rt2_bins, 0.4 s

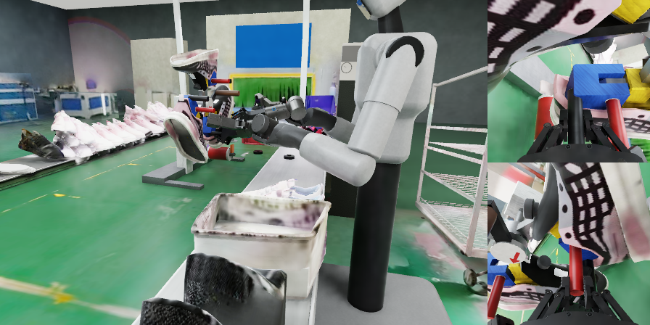R 533 -9 173, 94 25 -22, -4 -56 -82, 16. L 573 16 131, 83 -52 -22, -3 -43 90, 17. Camera 146 1144 328, 27 -93 -25, -96 -28 1

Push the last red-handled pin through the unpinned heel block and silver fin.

0 127 128 128 128 129 128 162 128 128 128 128 128 128 142
